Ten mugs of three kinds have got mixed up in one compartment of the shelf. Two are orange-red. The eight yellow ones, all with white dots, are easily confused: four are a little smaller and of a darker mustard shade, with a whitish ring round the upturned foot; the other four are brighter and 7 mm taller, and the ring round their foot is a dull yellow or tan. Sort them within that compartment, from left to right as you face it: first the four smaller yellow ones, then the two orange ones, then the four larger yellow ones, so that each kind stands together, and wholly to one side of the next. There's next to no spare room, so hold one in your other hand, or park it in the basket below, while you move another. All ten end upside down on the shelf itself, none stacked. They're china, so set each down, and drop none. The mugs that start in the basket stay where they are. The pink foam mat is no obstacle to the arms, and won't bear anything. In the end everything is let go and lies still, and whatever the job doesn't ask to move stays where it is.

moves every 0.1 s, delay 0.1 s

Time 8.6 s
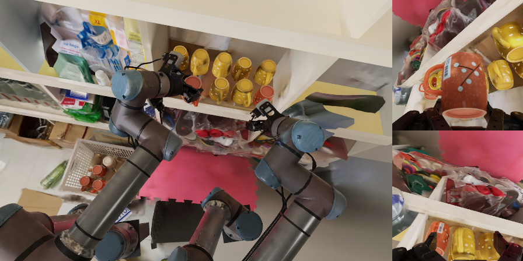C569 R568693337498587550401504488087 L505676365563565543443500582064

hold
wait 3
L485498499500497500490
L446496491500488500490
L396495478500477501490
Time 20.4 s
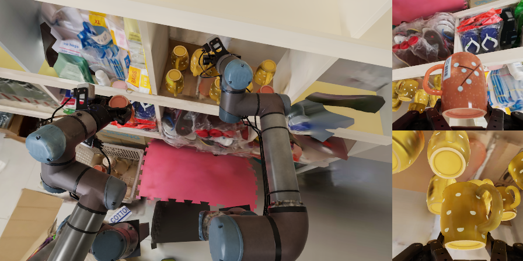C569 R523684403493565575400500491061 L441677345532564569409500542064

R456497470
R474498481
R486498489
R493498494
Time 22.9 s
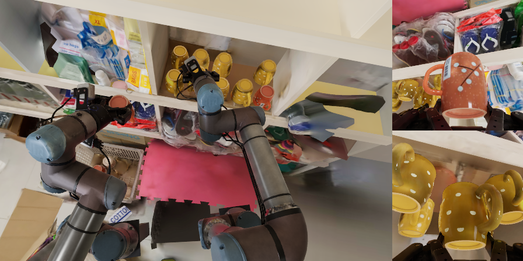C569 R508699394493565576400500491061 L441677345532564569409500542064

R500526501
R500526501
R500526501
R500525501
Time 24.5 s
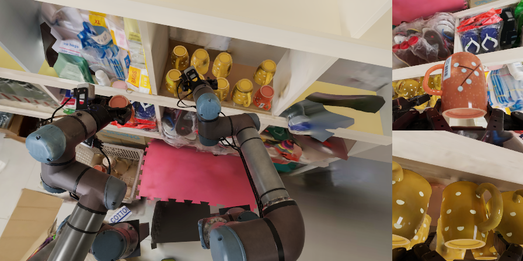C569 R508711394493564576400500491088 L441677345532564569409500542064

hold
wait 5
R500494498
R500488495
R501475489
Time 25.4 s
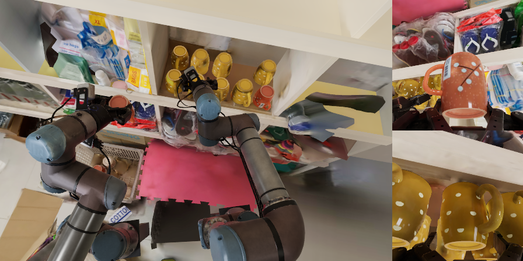C569 R508712394493564576400500491087 L441677345532564569409500542064

R502461483
R501466485
R501474489
R500484493
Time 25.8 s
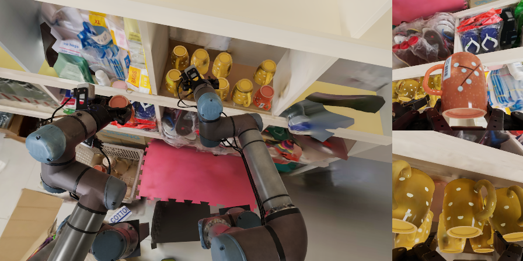C569 R509705391493564576400500491087 L441677345532564569409500542064

R500491496
R500495498
R500496499
R499497500
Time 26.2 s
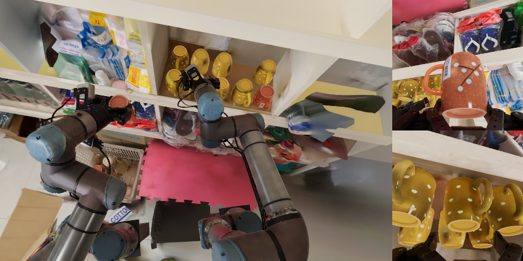C569 R509702390493564576400500491087 L441677345532564569409500542064

R499498500
hold
hold
hold
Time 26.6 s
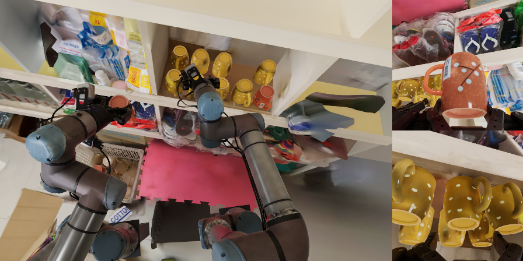C569 R509702390493564576400500491087 L441677345532564569409500542064

R502499520500501500500
R506497565500503500500
R513500608500505500500
R516503619500506500500
R514505596500505500500
R510506564499503500500
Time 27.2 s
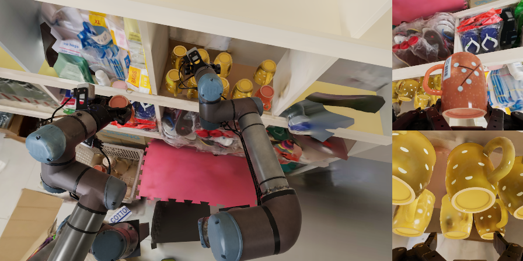C569 R511701409495564577400500494087 L441677345532564569409500542064

R506505536
R504504518
R502503508
R502502504
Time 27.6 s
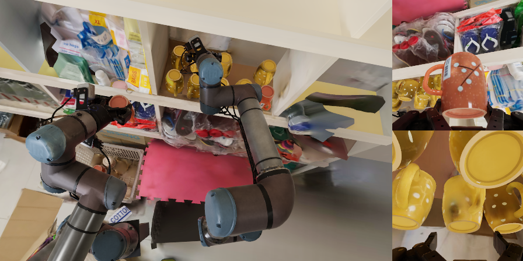C569 R513701421497564576400500496087 L441677345532564569409500542064

R501502502
hold
hold
hold
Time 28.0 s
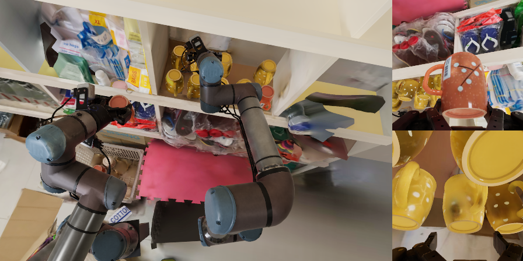C569 R513702422497565576400499496087 L441677345532564569409500542064

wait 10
R500505502
R500509505
R500514508
R500518510
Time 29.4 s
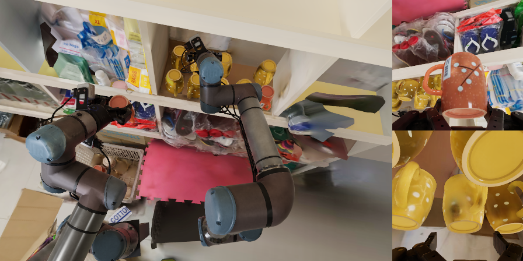C569 R513702422497564576400499496087 L441677345532564569409500542064

R500520511
R500521512
R500519510
R501518508
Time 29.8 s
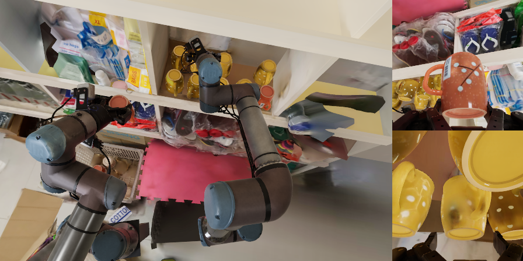C569 R513706424497564576400500496087 L441677345532564569409500542064

R501514505
R501511503
R501508502500500500460
R501506501500500500460
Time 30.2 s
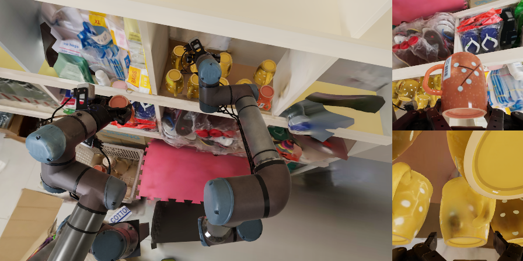C569 R513709426497564576400500496087 L441677345532564569409500542064

R501505501500500500460
R501504501
R500503501500500500460
R501503501499500500460
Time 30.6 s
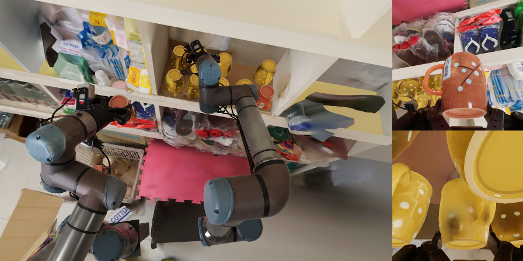C569 R513710426497564577400499496072 L441677345532564569409500542064

R500503500499500499460
R500503500499500499460
R500503500
R500503500
R500503500
R501503500
R501495500
R501487500
R501463500
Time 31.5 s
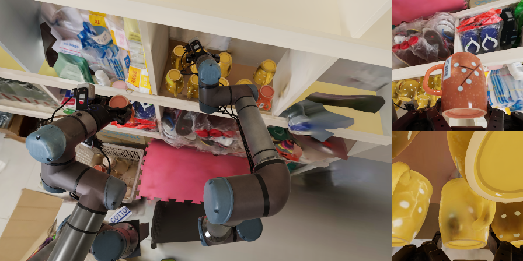C569 R513710426497564577400500496072 L441677345532564569409500542064

R501438500
R500415499
R500428499
R500422498
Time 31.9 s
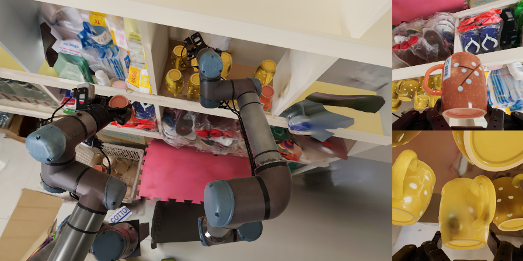C569 R513699426497565576400500496072 L441677345532564569409500542064

R500443498
R500458498
R500473498
R500484499
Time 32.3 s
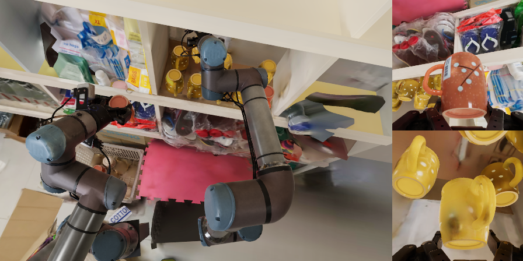C569 R513686426497565576400500496072 L441677345532564569409500542064

R500490499
R500493499
R500496499
hold
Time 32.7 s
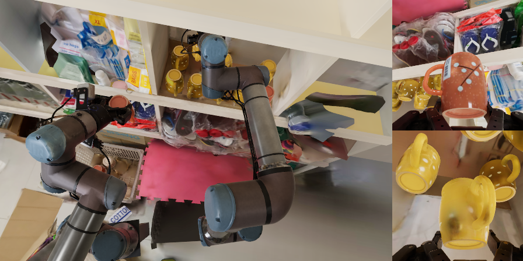C569 R513682426497565576400500496072 L441677345532564569409500542064

hold
R499502500
R499503500
R499503500
R500503500
R500502501
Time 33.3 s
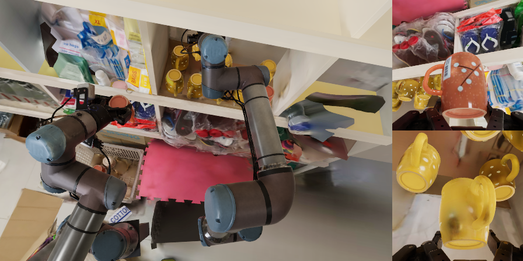C569 R513682426497564576400500496072 L441677345532564569409500542064

hold
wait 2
R513501501
R545500499
R586499495499500500490
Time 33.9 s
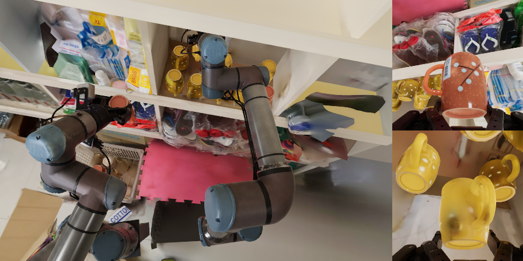C569 R514682426497565576400500496072 L441677345532564569409500542064

R624498487
R607497487
R617498479
R611498473501500500490
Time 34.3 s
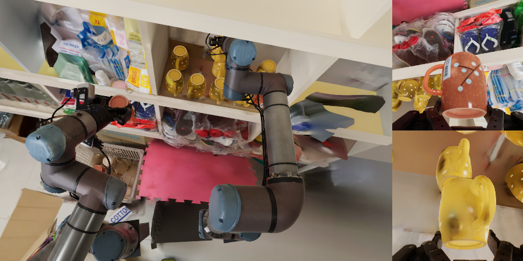C569 R541682424497565576400500496072 L441677345532564569409500542064

R596498474
R569498479
R542498485
R522499491
